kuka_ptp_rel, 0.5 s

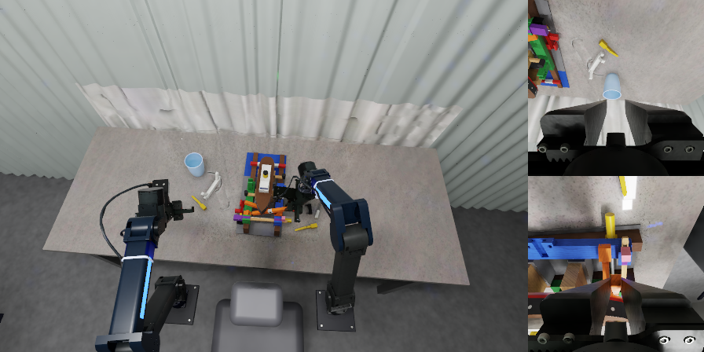R joints 14 112 73 -47 -26 -71, 329 -97 155, -8 44 -89, -99 5 12, 12. L joints 7 52 50 -50 0 -1, 252 288 311, 57 8 -82, -13 99 1, 24. Camera -82 -27 1173, 47 2 -88, 4 -100 0

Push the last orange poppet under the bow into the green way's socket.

R: PTP_REL {A1 0.62, A2 0.17, A3 -0.30, A4 0.75, A5 -0.03, A6 0.66}
R: GRIP(0.0)
L: GRIP(23.8)
